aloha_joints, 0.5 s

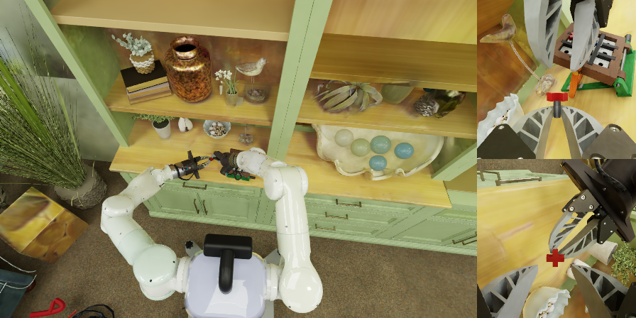R joints 25 -98 -76 -74 29 -18 -20, 584 124 134, 38 66 -65, 3 69 72, 35. L joints 20 -40 20 -60 -45 -44 -15, 600 165 101, 58 -78 -24, -72 -35 -60, 6. Camera -100 -33 1222, 54 3 -84, 7 -100 1
[0.354, -0.697, 0.357, -1.041, -0.785, -0.762, -0.259, 0.08, 0.429, -1.704, -1.323, -1.294, 0.511, -0.307, -0.347, 0.44]

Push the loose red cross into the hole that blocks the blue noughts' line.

[0.355, -0.697, 0.356, -1.041, -0.784, -0.762, -0.259, 0.00, 0.392, -1.721, -1.318, -1.259, 0.532, -0.285, -0.340, 0.45]
